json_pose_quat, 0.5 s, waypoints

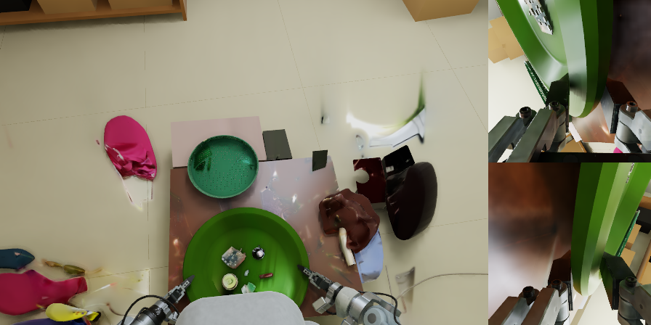R 278 -202 36, 67 59 -44, 9 53 84, 23. L 277 169 34, 67 -60 -44, -9 52 -85, 24. Camera 53 -8 1250, 47 -3 -88, -9 -100 -2
{"right": {"position": [0.278, -0.202, 0.036], "rotation": [0.294, 0.213, 0.823, 0.437], "gripper": 0.023}, "left": {"position": [0.277, 0.169, 0.034], "rotation": [0.294, -0.214, 0.820, -0.442], "gripper": 0.024}}

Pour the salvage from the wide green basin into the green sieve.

{"right": {"position": [0.330, -0.186, 0.103], "rotation": [0.286, 0.209, 0.824, 0.441], "gripper": 0.000}, "left": {"position": [0.322, 0.185, 0.101], "rotation": [0.293, -0.221, 0.820, -0.439], "gripper": 0.000}}
